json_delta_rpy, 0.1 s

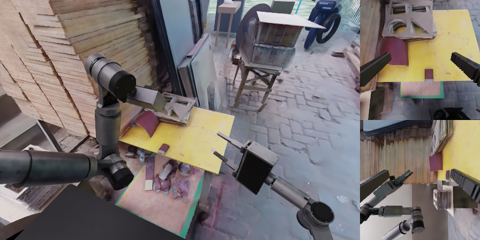R 556 52 140, 40 92 0, 0 0 -100, 92. L 583 316 201, 62 -1 -79, -1 -100 0, 92. Base. Head 23 40. Camera 136 22 590, 71 30 -64, 39 -92 0

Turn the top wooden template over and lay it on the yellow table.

{"base": {"forward": 4.0, "left": -2.6, "turn_left": 0.0}}
